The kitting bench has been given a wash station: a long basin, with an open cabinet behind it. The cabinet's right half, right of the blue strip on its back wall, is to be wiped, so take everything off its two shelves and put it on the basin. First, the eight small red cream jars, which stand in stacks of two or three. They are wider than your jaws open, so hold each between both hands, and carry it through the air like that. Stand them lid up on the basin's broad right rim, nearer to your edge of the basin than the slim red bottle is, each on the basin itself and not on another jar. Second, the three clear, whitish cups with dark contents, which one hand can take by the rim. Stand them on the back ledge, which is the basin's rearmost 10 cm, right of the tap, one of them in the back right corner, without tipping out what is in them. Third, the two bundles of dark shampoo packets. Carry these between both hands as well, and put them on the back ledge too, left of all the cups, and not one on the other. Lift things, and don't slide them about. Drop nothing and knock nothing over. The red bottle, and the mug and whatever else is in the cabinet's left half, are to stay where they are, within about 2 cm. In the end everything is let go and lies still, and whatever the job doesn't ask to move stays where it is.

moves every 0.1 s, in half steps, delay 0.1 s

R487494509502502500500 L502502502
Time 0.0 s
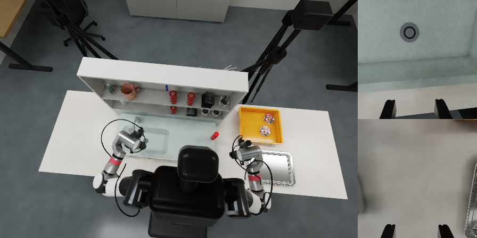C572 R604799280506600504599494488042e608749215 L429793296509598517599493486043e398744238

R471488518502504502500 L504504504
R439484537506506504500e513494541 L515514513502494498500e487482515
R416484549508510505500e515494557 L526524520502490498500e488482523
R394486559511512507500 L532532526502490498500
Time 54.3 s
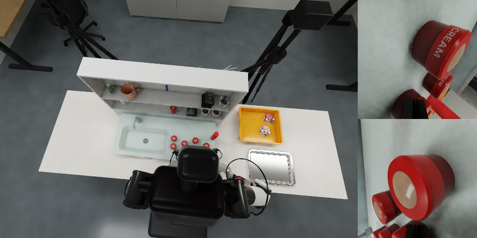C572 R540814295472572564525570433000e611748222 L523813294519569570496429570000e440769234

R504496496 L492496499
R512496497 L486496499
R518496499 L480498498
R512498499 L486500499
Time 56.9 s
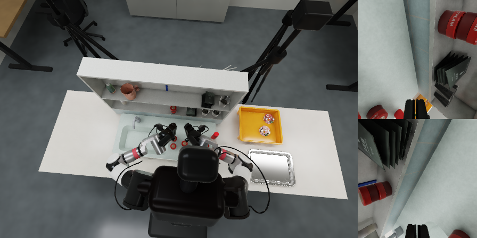C572 R512787334470572563529570435000e588751262 L490787333528569567516428567000e408747262

R439490595e420486553 L436492601504508506500
R451496586 L447496594504506506500e499468536
R471500565 L471504566e510488525
R483500543502498498500 L488502547
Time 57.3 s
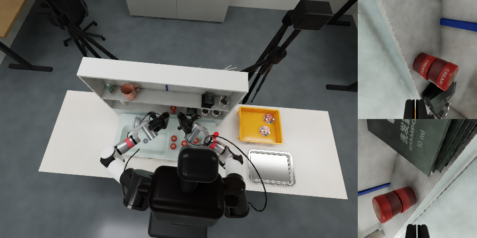C572 R501786352469571563530570435000e574748273 L478786352530568567523427564000e404737270

R494502521 L500502520
R494498506 L500500506
R496498500
R496500500
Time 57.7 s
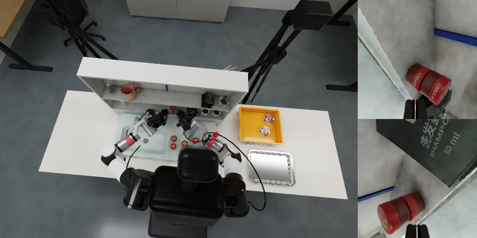C572 R500786356470571564531570436000e571746276 L477786357530568567523427564000e406736272

hold
hold
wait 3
R499504516 L503504518
R499508534 L505508536
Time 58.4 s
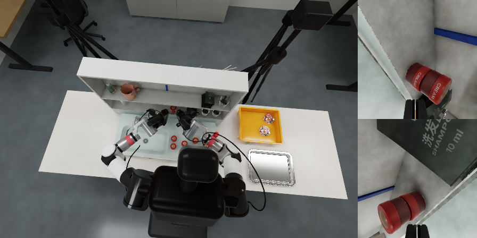C572 R500787357470571563531570436000e570746276 L477787357530568567523427564000e406737273

R498508548 L506508550
R496508554 L506510554
R493506539 L511506537
R488502521 L516502519
